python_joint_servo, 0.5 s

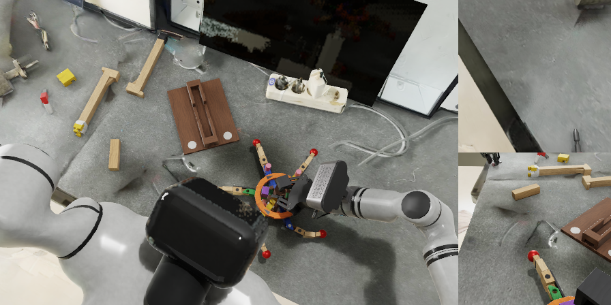R joints 37 90 -128 -73 104 57 -80, 298 -22 104, -5 71 -71, 100 8 0, 26. L joints 31 -60 125 93 -27 -28 -96, 58 583 24, 16 34 -93, 90 -44 -1, 24. Camera 2 -65 1013, 32 19 -93, 51 -86 0
right.servo_j([0.646, 1.568, -2.229, -1.278, 1.813, 0.989, -1.398])
right.gripper.move(0.026)
left.servo_j([0.547, -1.040, 2.187, 1.626, -0.479, -0.486, -1.682])
left.gripper.move(0.024)

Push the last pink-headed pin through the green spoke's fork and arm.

right.gripper.move(0.000)
left.servo_j([0.517, -1.053, 2.205, 1.583, -0.506, -0.471, -1.670])
left.gripper.move(0.000)
